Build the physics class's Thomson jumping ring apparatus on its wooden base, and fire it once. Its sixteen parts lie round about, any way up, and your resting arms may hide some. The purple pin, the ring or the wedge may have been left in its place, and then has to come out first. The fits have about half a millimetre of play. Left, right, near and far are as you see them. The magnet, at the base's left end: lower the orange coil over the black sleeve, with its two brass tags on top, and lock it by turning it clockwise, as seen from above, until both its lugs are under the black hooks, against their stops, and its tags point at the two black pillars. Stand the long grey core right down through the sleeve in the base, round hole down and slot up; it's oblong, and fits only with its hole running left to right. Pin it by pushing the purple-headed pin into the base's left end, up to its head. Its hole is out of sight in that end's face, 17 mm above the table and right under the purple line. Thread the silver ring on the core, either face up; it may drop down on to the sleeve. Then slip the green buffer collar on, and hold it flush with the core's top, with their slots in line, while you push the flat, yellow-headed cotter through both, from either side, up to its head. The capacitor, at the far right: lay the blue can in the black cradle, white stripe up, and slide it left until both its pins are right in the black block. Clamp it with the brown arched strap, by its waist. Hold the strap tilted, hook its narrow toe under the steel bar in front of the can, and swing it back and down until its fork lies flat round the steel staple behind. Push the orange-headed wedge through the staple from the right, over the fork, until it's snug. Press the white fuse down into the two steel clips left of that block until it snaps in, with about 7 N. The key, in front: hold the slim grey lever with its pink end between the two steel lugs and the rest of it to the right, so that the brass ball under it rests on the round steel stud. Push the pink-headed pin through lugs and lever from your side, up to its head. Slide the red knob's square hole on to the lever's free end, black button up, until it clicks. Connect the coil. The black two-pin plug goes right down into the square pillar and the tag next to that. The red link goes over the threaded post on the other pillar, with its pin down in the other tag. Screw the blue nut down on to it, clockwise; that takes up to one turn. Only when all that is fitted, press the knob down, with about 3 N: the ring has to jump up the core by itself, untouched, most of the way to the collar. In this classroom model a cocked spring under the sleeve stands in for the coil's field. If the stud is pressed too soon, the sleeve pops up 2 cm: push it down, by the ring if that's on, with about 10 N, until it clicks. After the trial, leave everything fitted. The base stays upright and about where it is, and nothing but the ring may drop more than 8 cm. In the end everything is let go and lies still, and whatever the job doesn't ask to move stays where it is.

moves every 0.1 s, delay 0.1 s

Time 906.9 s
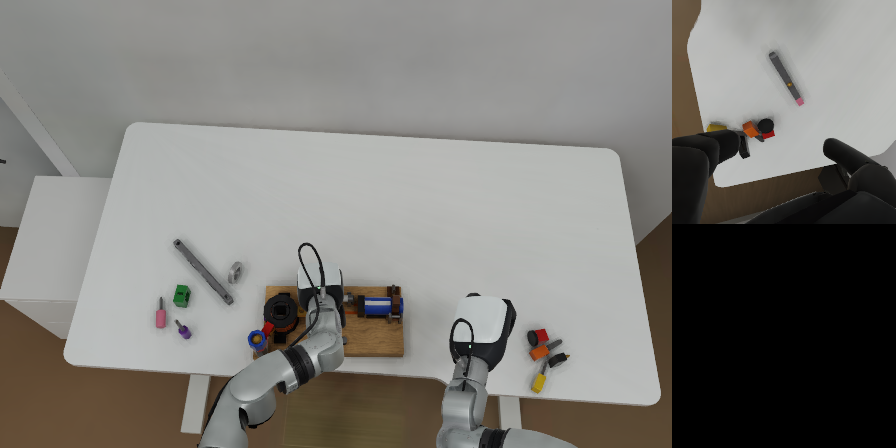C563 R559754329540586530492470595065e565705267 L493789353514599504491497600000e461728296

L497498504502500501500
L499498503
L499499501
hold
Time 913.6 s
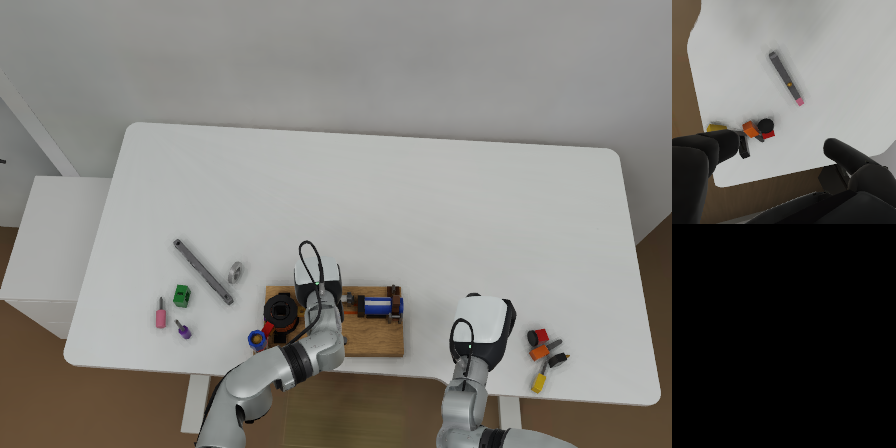C563 R559754329540586530492470595066e565705267 L492784354512599507489494599000e460726297

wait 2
L501503498
L501505496498500500500
L500507494497500500500
L499509492496500500500
L501511490495501499500
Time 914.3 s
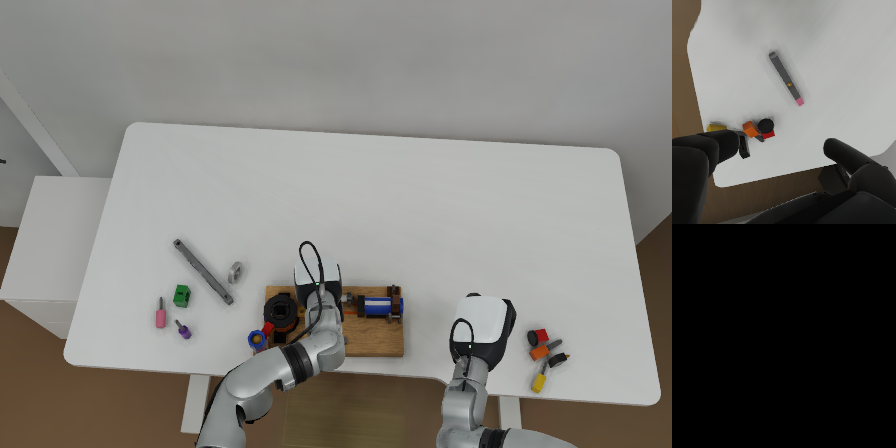C563 R559754329540586530492470595066e565705267 L492784354512599507489494599000e460726297

L500513488494501499500
L500515487494501499500
L500517485493500499500
L500518483492500500500
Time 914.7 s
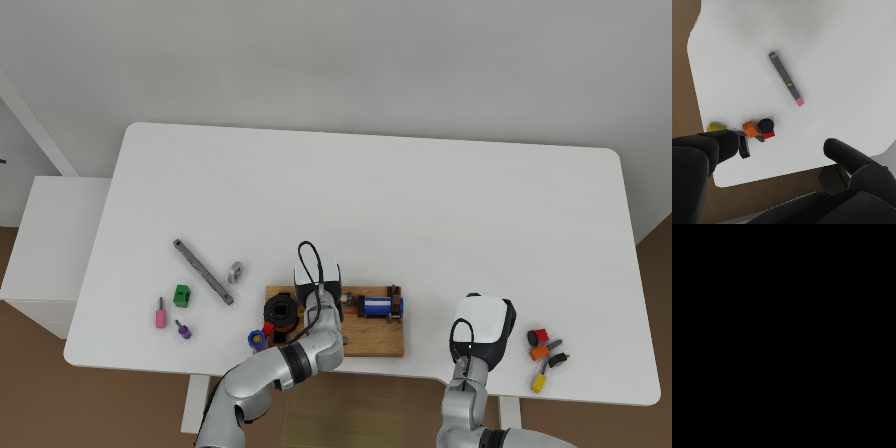C563 R559754329540586530492470595066e565705267 L492784354512599507490494599000e459726297

L500520481491500499500
L499522479490500499500
L501524477489500499500
L500525478489500499500
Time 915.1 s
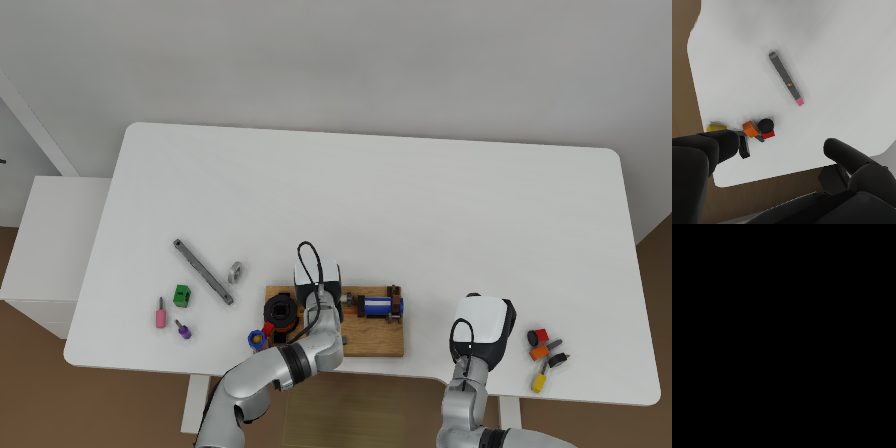C563 R559754329540586530492470595066e565705267 L492784354512599507490494599000e459726297

L499526479490500500500
L500500500500500500500
L500500500
L503504495
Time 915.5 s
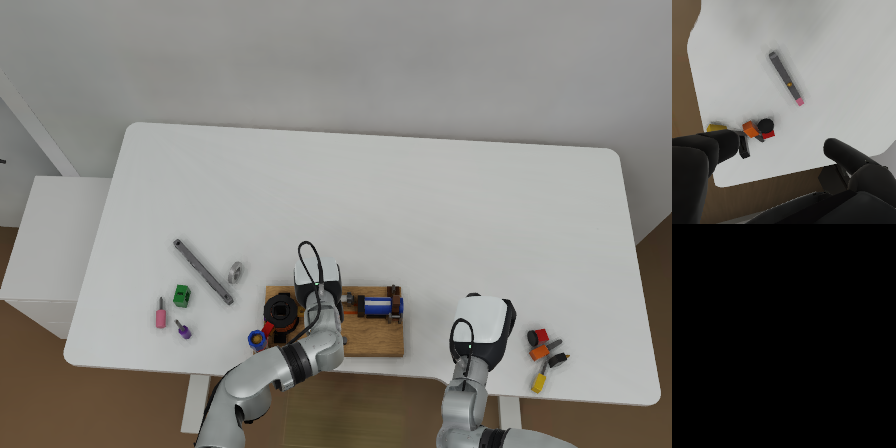C563 R559754329540586530492470595066e565705267 L492784354512599507489495599000e459726297

L500504498
L501504497
L500504497
L501499497
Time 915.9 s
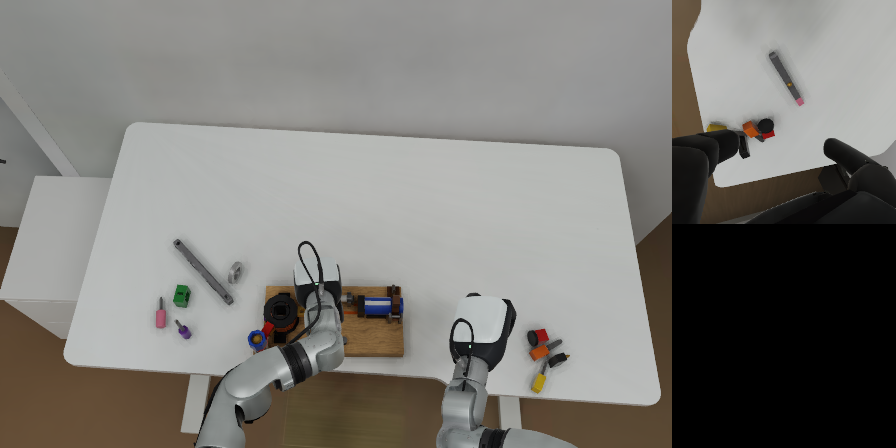C563 R559754329540586530492470595066e565705267 L492784354512599507489494599000e459726298

L502494497
L501491496494504494500
L500488497490506488500
L503487496487508483500
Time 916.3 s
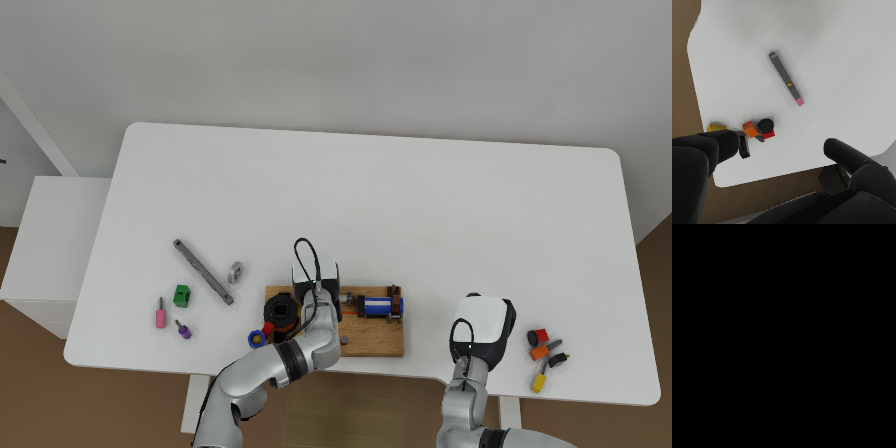C563 R559754329540586530492470595066e565705267 L489781355519598500491502600000e454724299

L508486495487509481500
L511485495487510480500
L509484496487509480500
L508487497491506486500
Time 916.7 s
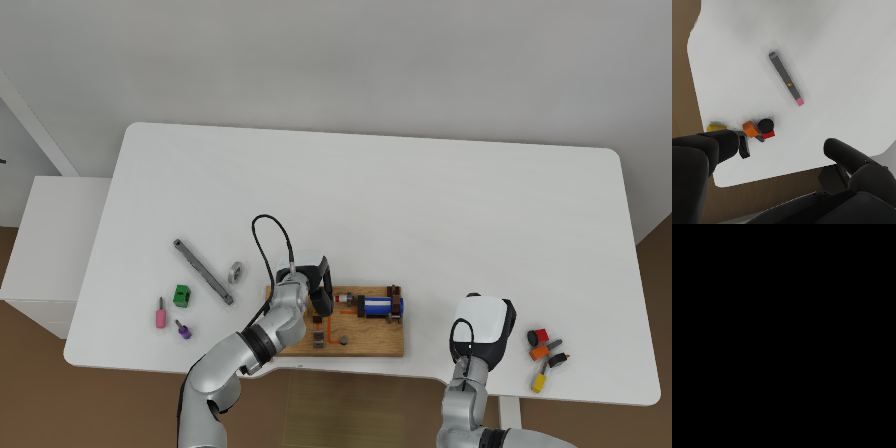C563 R559754329540586530492470595066e565705267 L489779354535592485501516599000e447721300

L508491498496503492500
L507493499498501496500
L507494499499501497500
L506494499499500497500
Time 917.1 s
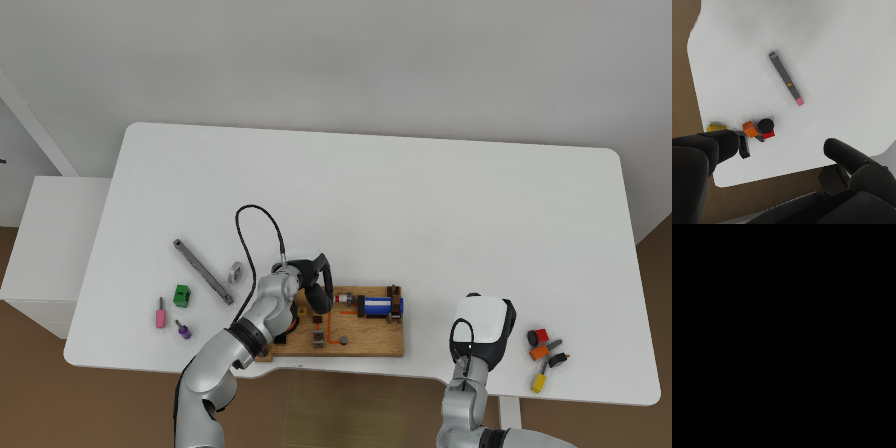C563 R559754329540586530492470595066e565705267 L489777354539590481504519598000e446720300

L506495499499500497500
L505496499
L503497500
L502498500
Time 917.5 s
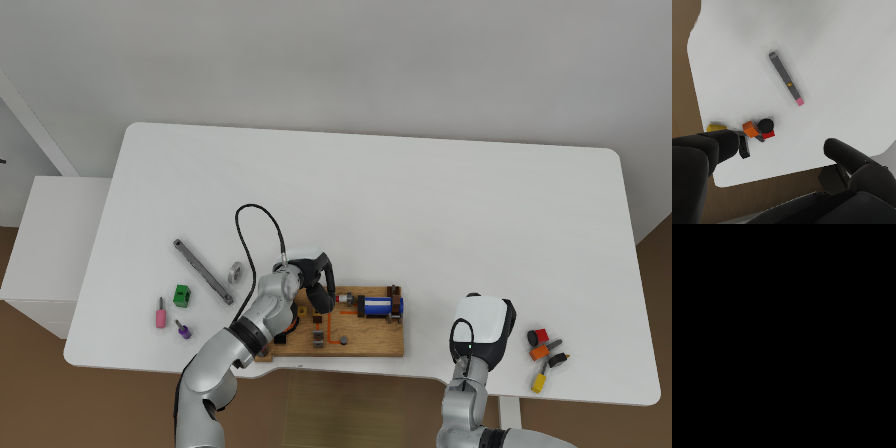C563 R559754329540586530492470595066e565705267 L490776353541589480504520598000e446720300

hold
hold
hold
L504504501505500502500
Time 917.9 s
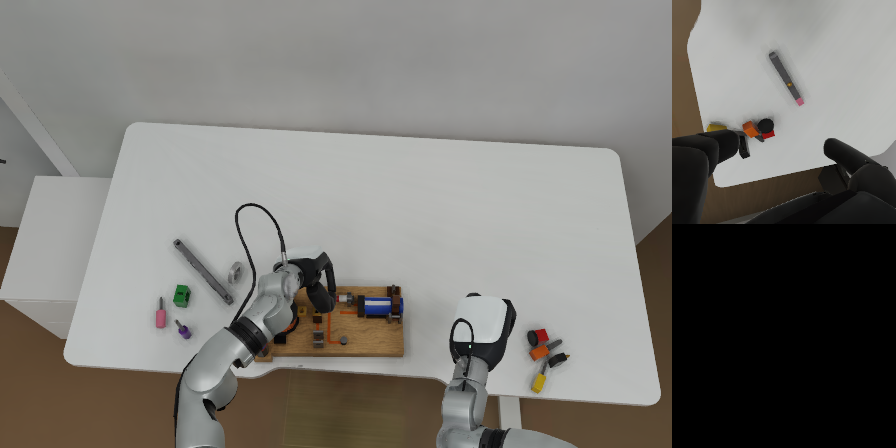C563 R559754329540586530492470595066e565705267 L491776354541589481504519598000e446721300

L507508502511499503500
L508512502515498505500
L507512502515498506500
L502507503511498505500
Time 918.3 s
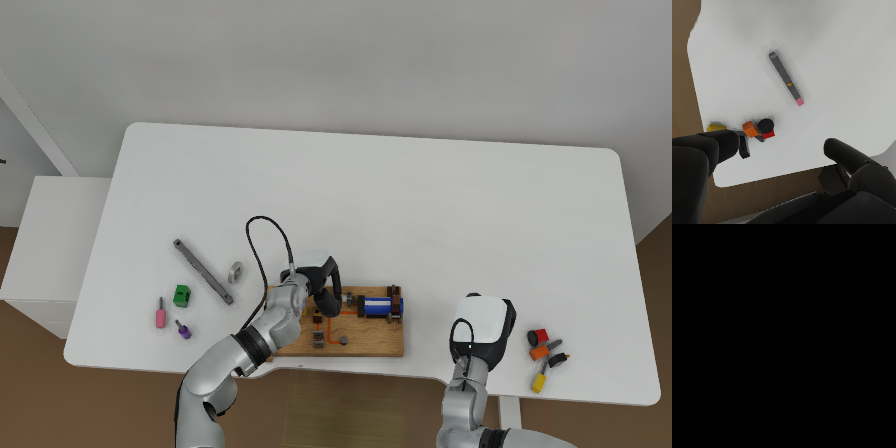C563 R559754329540586530492470595066e565705267 L494779354539592493502507600000e446724299

L501507503509499504500
L502507503509499504500
L501509503510498505500
L501507502508499504500
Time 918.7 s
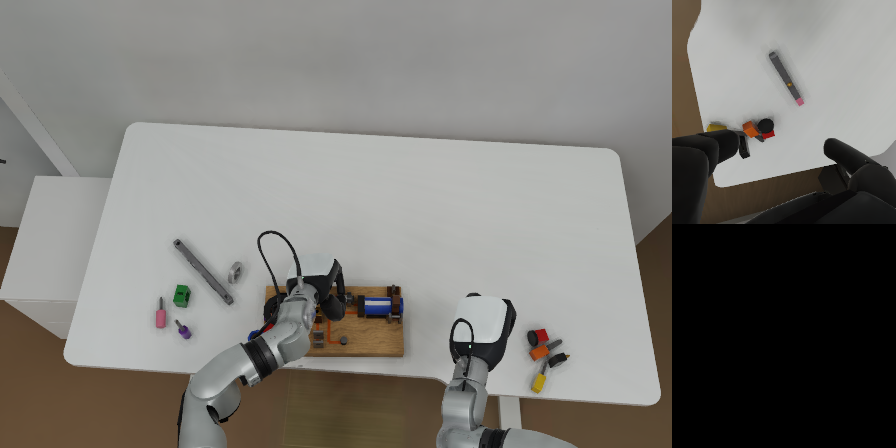C563 R559754329540586530492470595066e565705267 L496781354536593502500497600000e447727297

L499506502505500503500
L498506501503500502500
L498507500
L498508500
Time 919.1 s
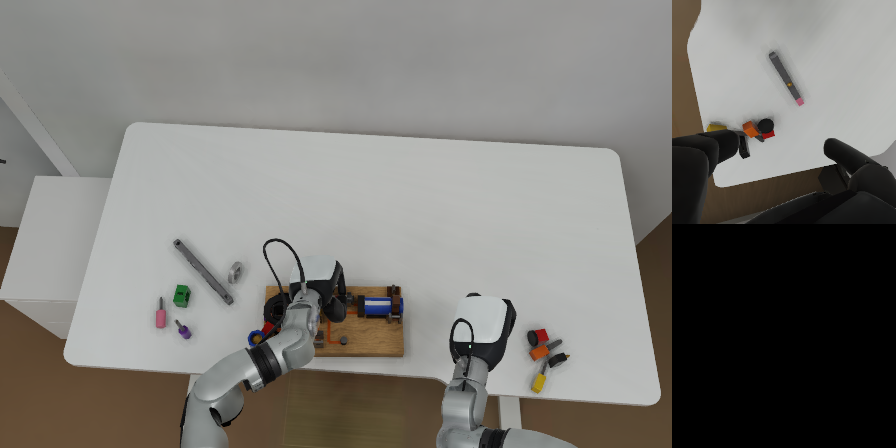C563 R559754329540586530492470595066e565705267 L495783355535593506499494600000e448729297

L498506500
L498504500
L499504500
L499504500
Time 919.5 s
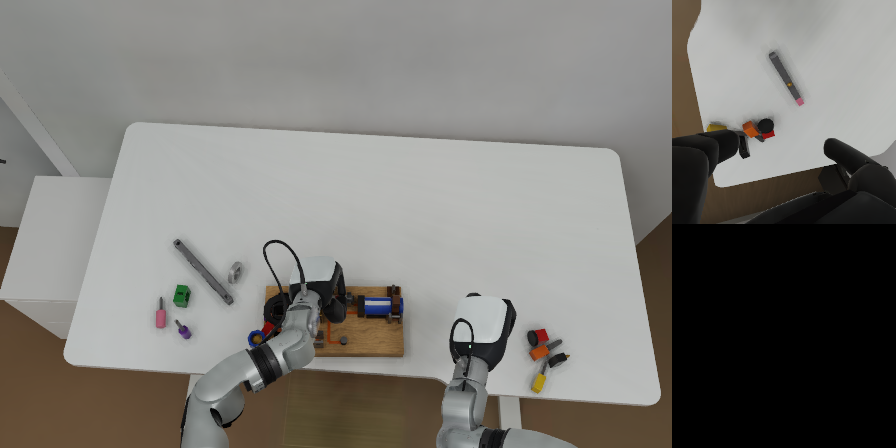C563 R559754329540586530492470595066e565705267 L496783355535593506499494600000e448729296

L498504500
L498504500
L499503499
L498504500
L497506498500501502500
L497508496
L497511495499501503500
L497512493498500503500
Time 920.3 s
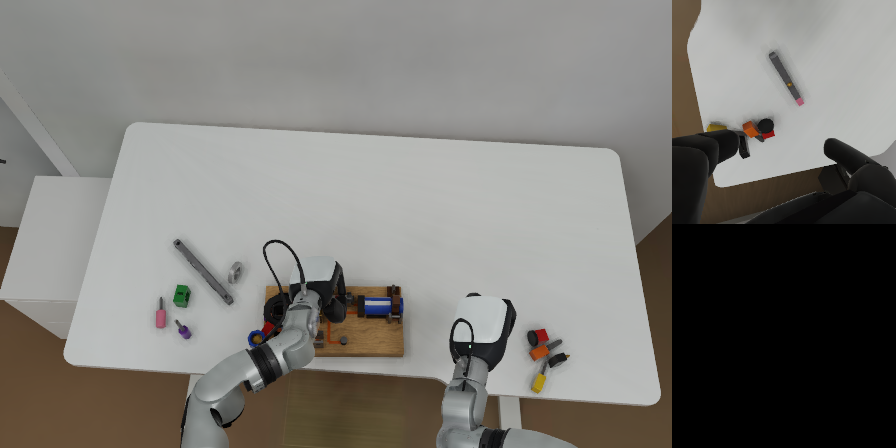C563 R559754329540586530492470595066e565705267 L496783355535593506499494600000e448729296

L494515493497500503500
L494517491497500503500
L493519489496500503500
L492521488495499503500
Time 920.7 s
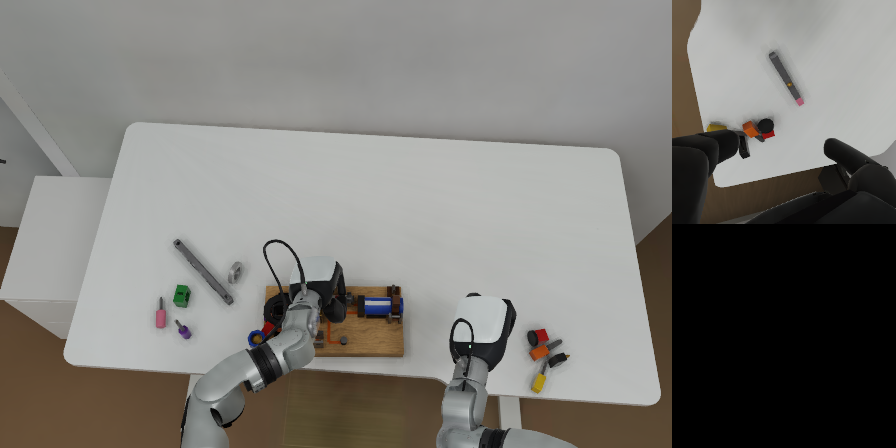C563 R559754329540586530492470595066e565705267 L496783355535594506499494600000e448729296

L492523487494499503500
L491525485494499504500
L490527484493499504500
L500500500500500500500
hold
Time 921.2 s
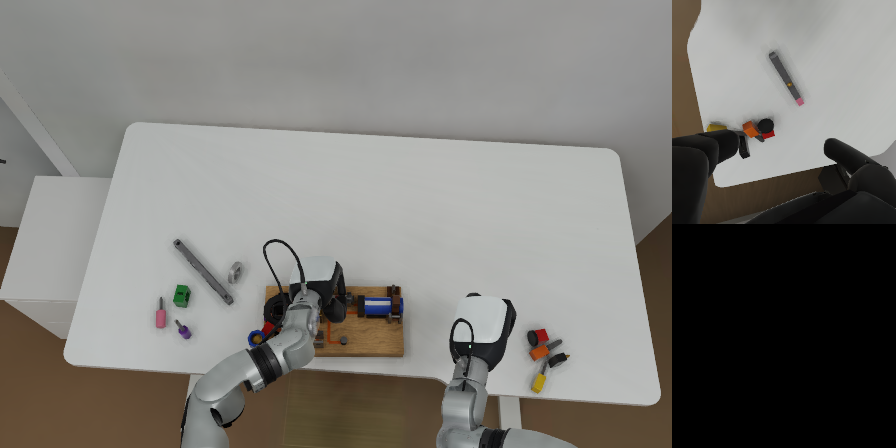C563 R559754329540586530492470595066e565705267 L496783355535594505499495600000e448729296

L499504497
L500504498
L500504498
L497506498
L494507498499499502500
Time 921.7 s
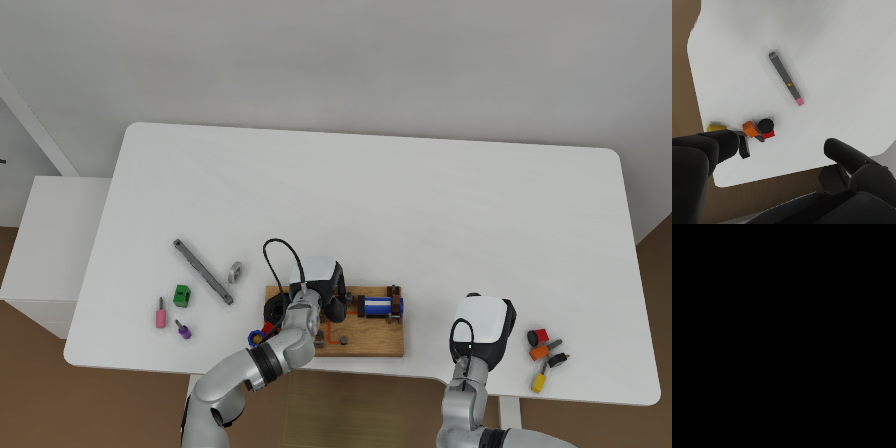C563 R559754329540586530492470595066e565705267 L496783355535593505499495600000e448729297

L493508497499499502500
L490510497498498503500
L489511497498498503500
L486513497497497504500
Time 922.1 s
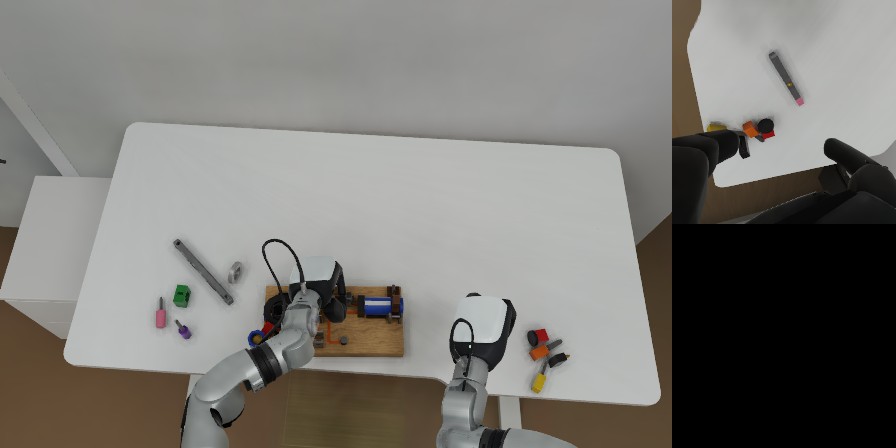C563 R559754329540586530492470595066e565705267 L495784355535594505498495600000e448729296

L485513497497497504500
L487511498498497504500
L485512497498497504500
L482514497497496504500
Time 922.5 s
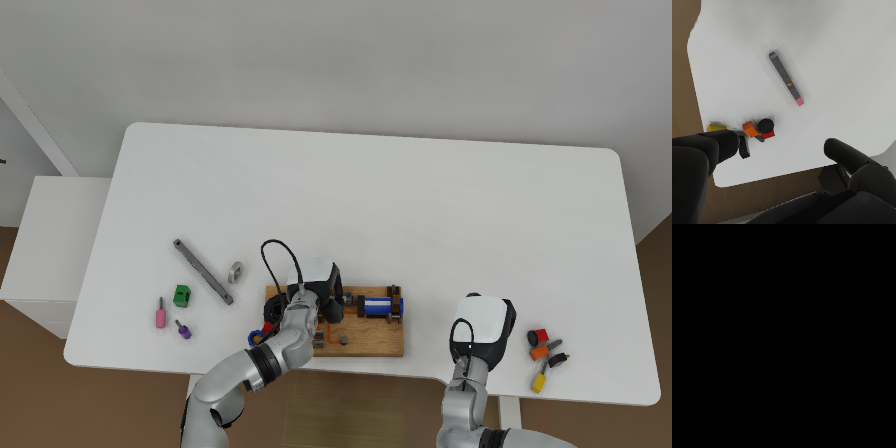C563 R559754329540586530492470595066e565705267 L494785355535594505497496600000e448730296

L485513497497497504500
L484513497497497504500
L484513497497497504500
L485512497498497504500
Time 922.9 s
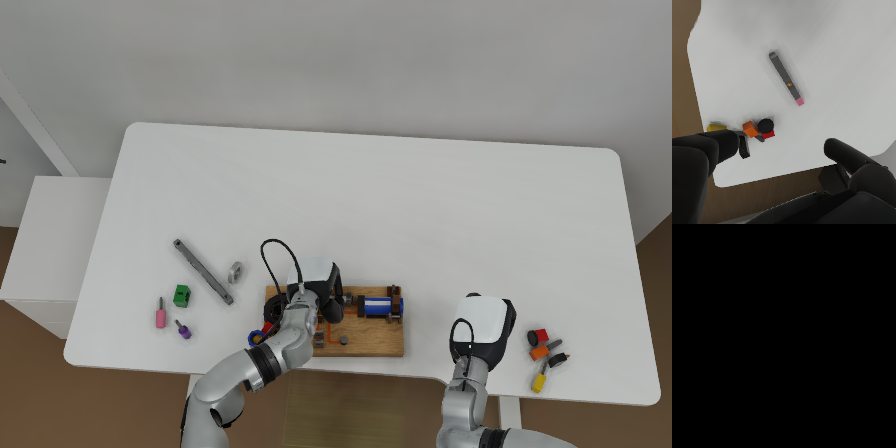C563 R559754329540586530492470595066e565705267 L494785355535594504498496600000e448729296

L485513497498496504500
L485513497498496504500
L484513497498496504500
L485513497498497504500
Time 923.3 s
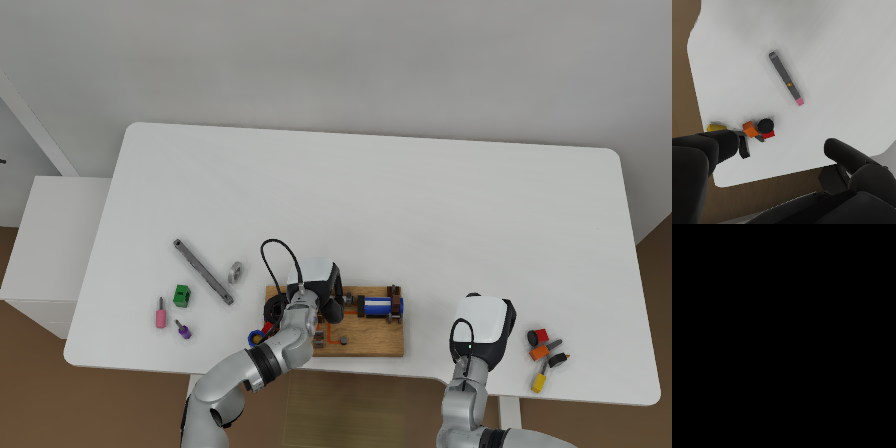C563 R559754329540586530492470595067e565705267 L494785355535594504498496600000e448730296

L485513497498497504500
R506487499500500500471 L490508497499498503500
R513474499500499500471 L497504498499499501500
R512471500500499501490 L499503498500500501500
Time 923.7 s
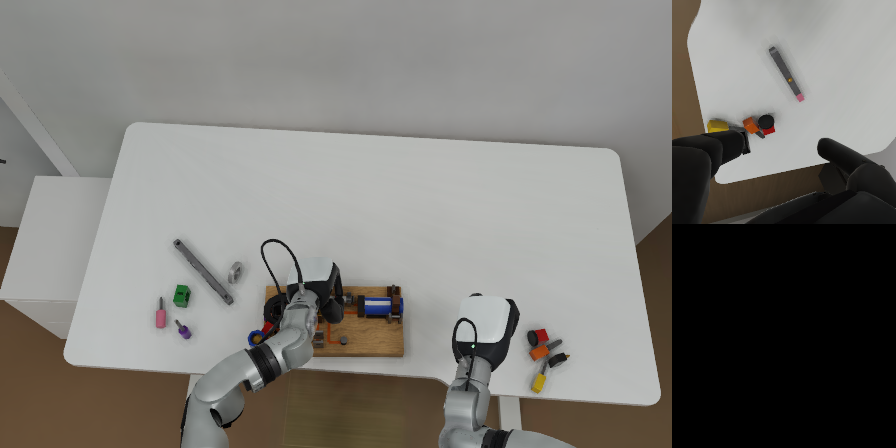C563 R564749328543586529493471596042e565699263 L494785355534594505497496600000e448729296

R507470503501498502500 L497497498
R507467504501498502500 L497491498
R505478502 L492479499500501502500
R497491503500499503500 L488468502502502502500
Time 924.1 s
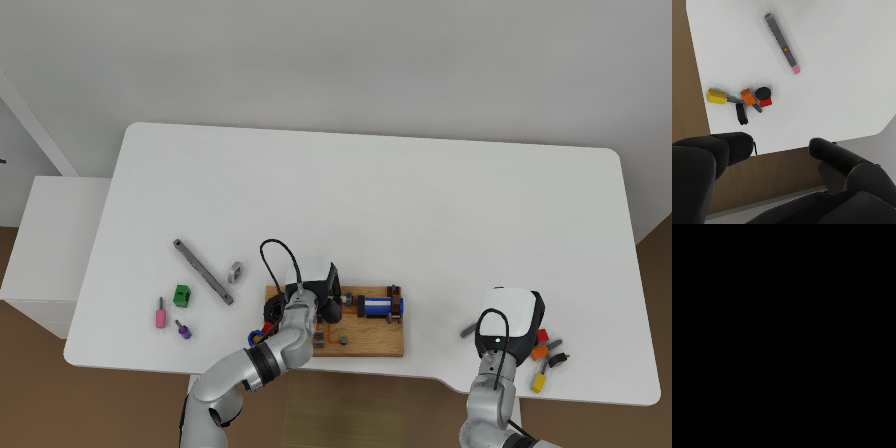C563 R568739328542585530492471595042e565690258 L493782354533594504497496600000e446728297

R496500503 L491475501502502502500
L487479498502503503500
R502498501 L477479499503504504500
R502497502 L472476499504505505500
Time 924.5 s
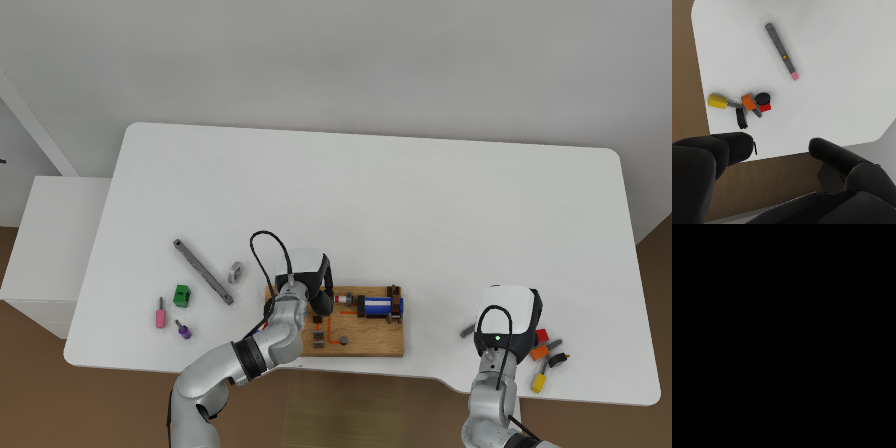C563 R566740328540587530491471595042e564688257 L485772356530595507499493600000e440723298

R502498502 L473477497505505506500
R502499501 L474478495505505506500
L471478496506505507500
L469478495507504508500
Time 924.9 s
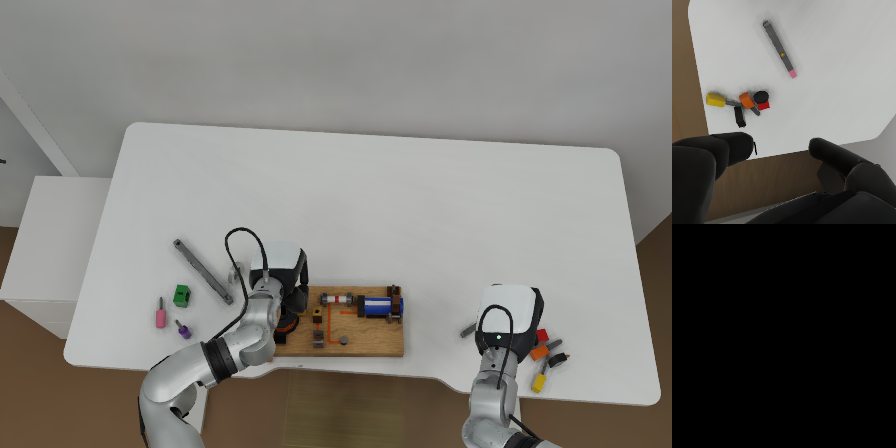C563 R566739329540587530492471595042e564688257 L474765354524597510504489599000e430717295

L468479494507504509500
L468480494507503509500
L467482493508502510500
L467482492508502510500
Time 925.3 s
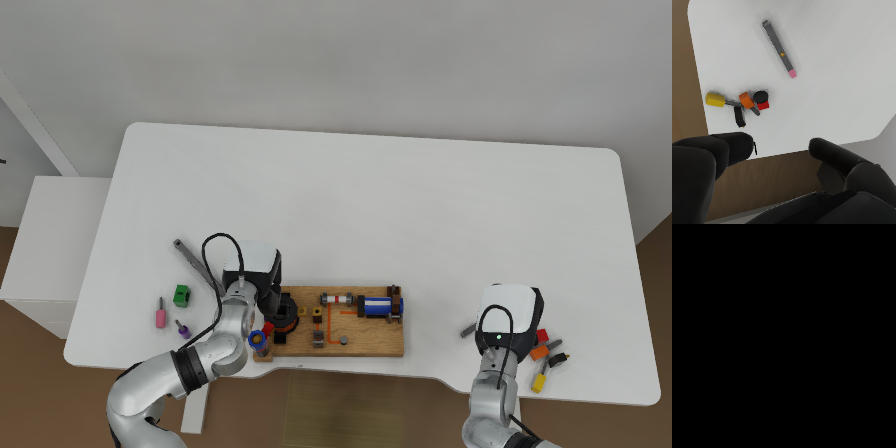C563 R566739329540587530492471595042e564688257 L460759351512598516509482598000e420711289

L467483491508501511500
L466484490508501512500
L464486489508500513500
L466488489508500513500
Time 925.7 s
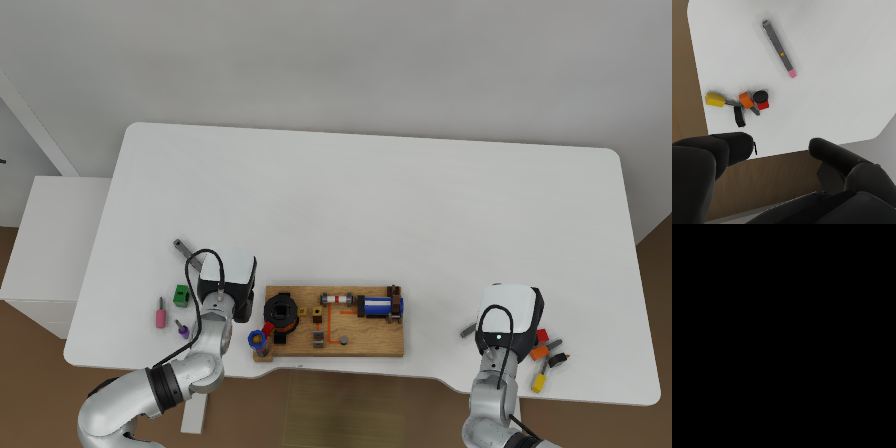C563 R566739329540587530492471595042e564688257 L449755347501597523512477597000e414707283

L467490488507499514500
L465492487507498515500
L469493489507498514500
L470497489506498513500
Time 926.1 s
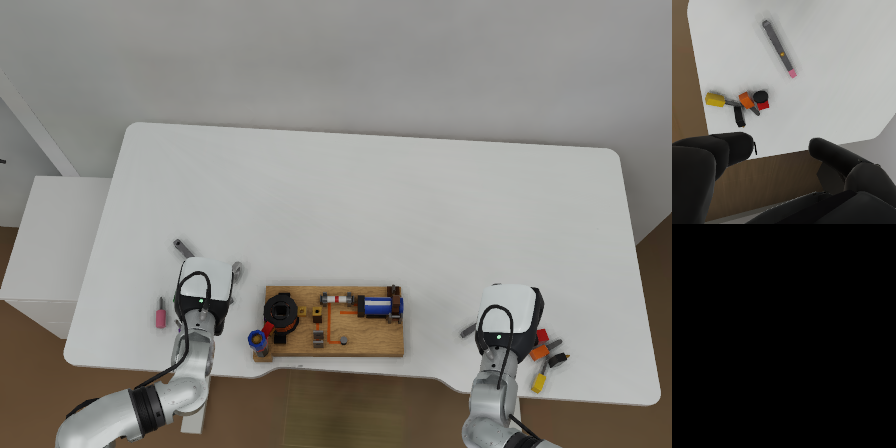C563 R566739329540587530492471595042e564688257 L436753341483594529515473595000e410704275

L473498490506498513500
L474499491505498512500
L479500493504498510500
L482501494503498508500
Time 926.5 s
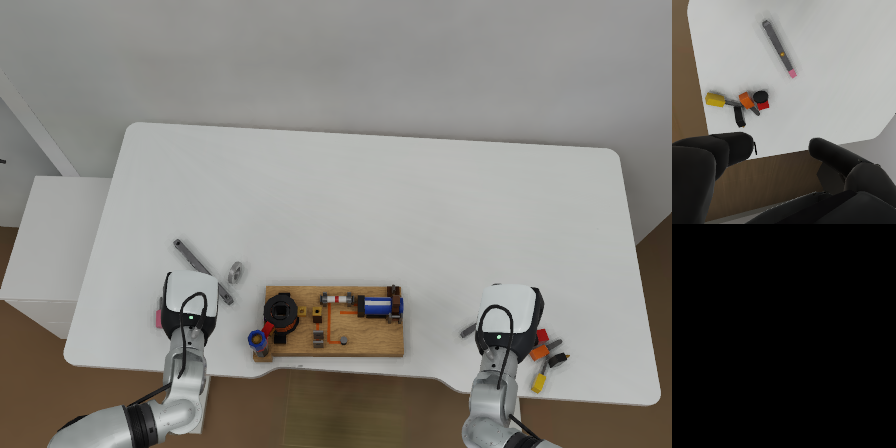C563 R566739329540587530492471595042e564688257 L429753338472590532517472594000e408704272

L486503495503499506500e497507493
L487504496502499505500e497507493
L490500499503499504500
L492495503504500504500
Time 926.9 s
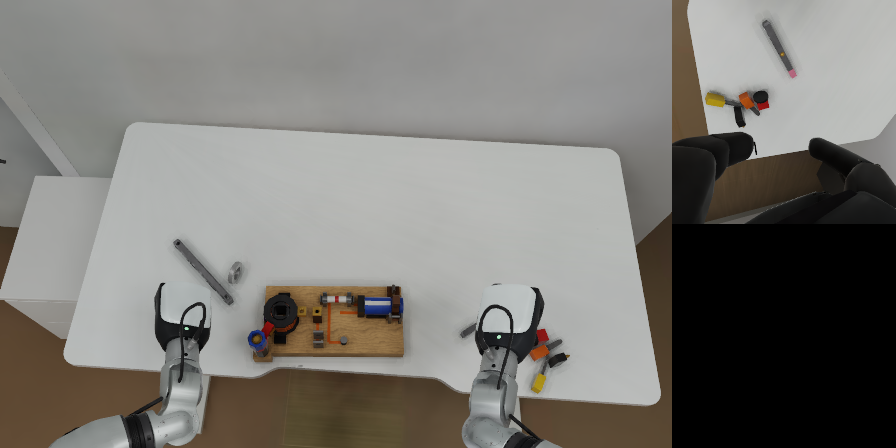C563 R566739329540587530492471595042e564688257 L426755336467588533518472594000e408705270

L490499500503499504500
L489502497502498505500
L491501498502498504500
L493500499502499503500
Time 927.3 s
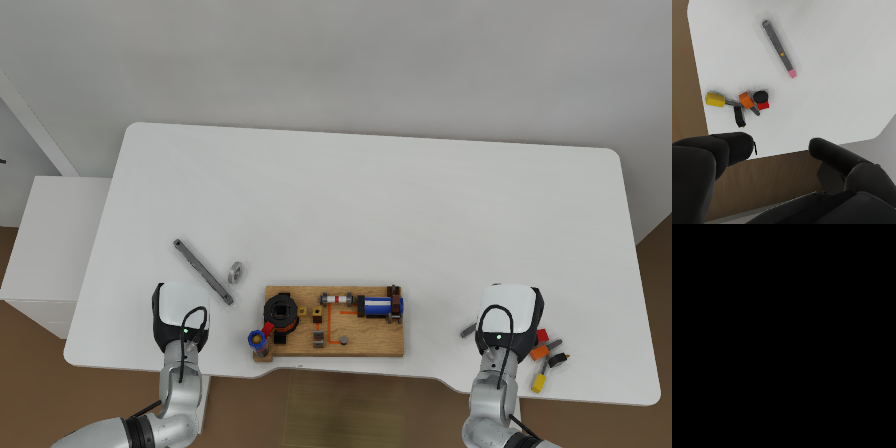C563 R566739329540587530492471595042e564688257 L423755335463587534518471594000e408705270

L496500500
L497500500
L497499501
L497499500
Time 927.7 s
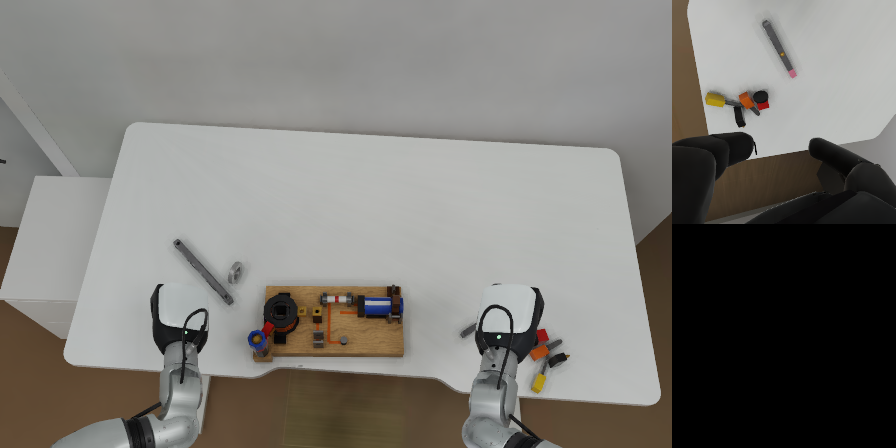C563 R566739329540587530492471595042e564688257 L423756335463586534518471594000e408706270

L497499500
L497499501
hold
hold
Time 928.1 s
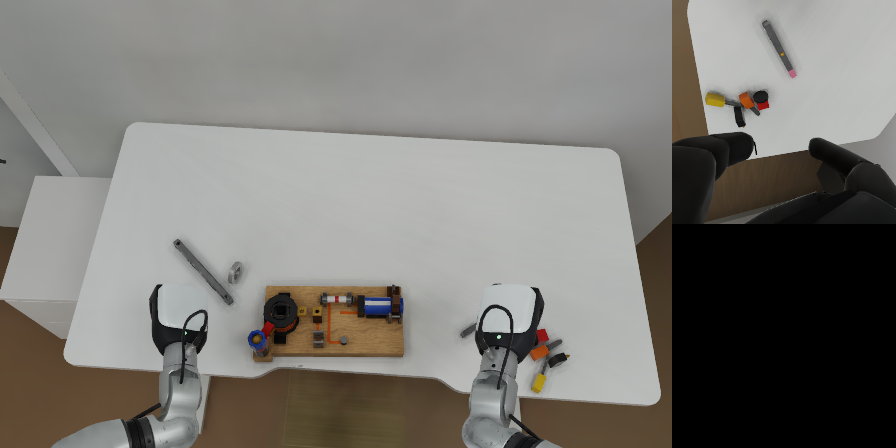C563 R566739329540587530492471595042e564688257 L423756335462586534518471594000e407706269

hold
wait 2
R509511497498498497500
R519523495496496493500
R524531493494495491500
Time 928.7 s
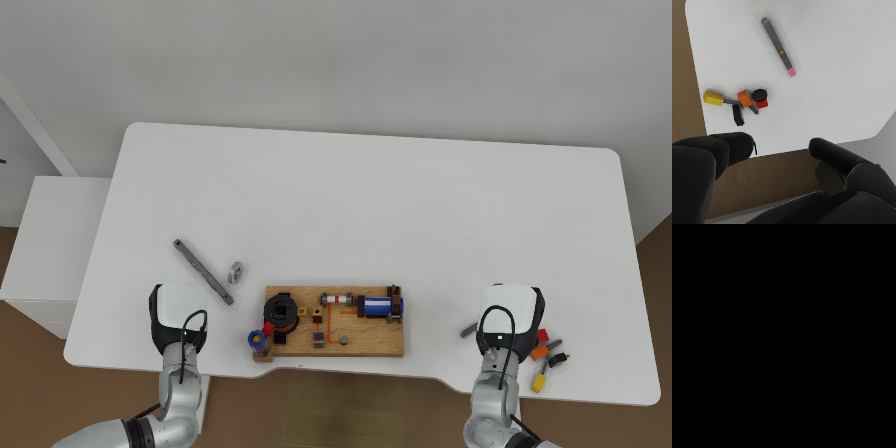C563 R570743328543585529488473596042e565689257 L423756335462586534518471594000e407706269

R524533493493494490500
R523533493493493490500
R524535492493494489500
R516524493495496493500
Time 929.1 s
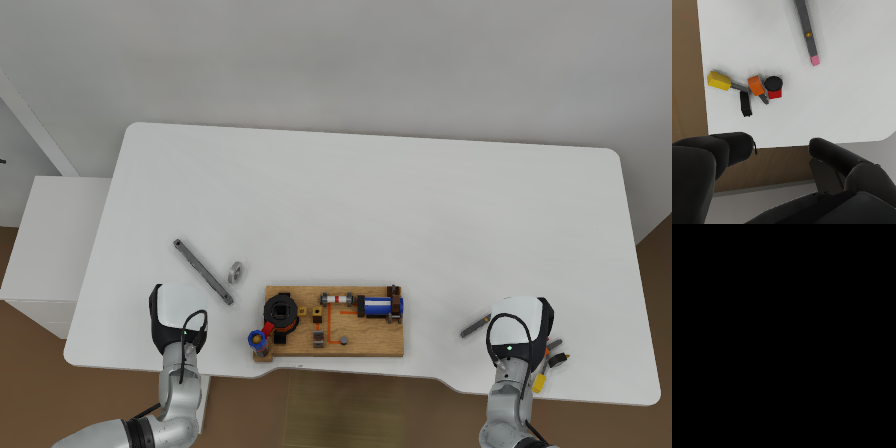C563 R577753326550582527480481596042e565692257 L423755335462586535519470594000e407706269

R517523493495496492500
R521527491493495491500
R526534490492495489500
R519525491494497492500
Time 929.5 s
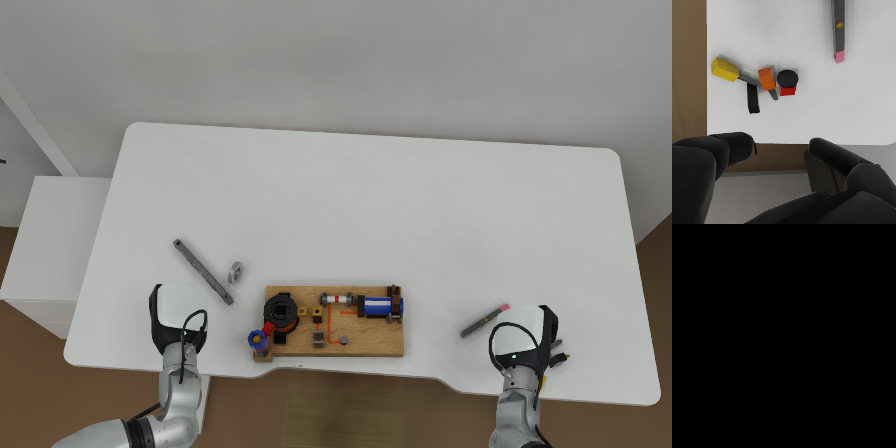C563 R584761325557578526473488596042e566697257 L423756335462586534518471594000e407706269

R519525491494497493500
R520526490494496493500
R521528490493496492500
R518522490494498493500
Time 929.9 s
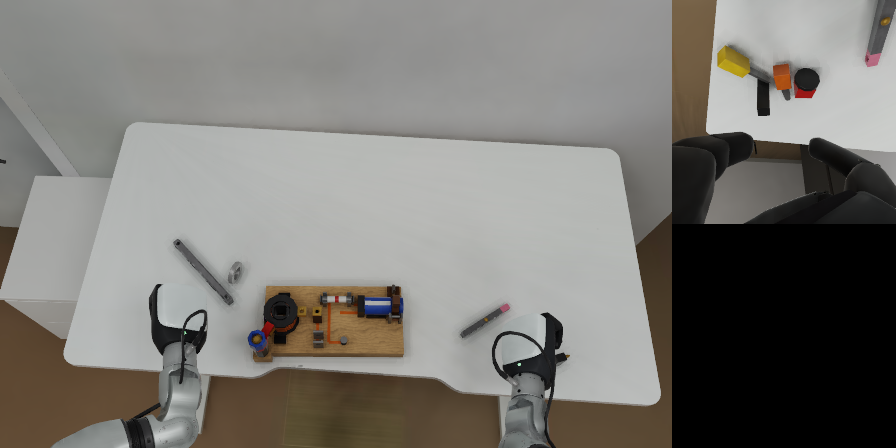C563 R590769323562575525468495594042e567703258 L423756335462586534518471594000e407706269

R515519492495499495500
R512516493496499497500
R510515494497499497500
R509513494497499498500
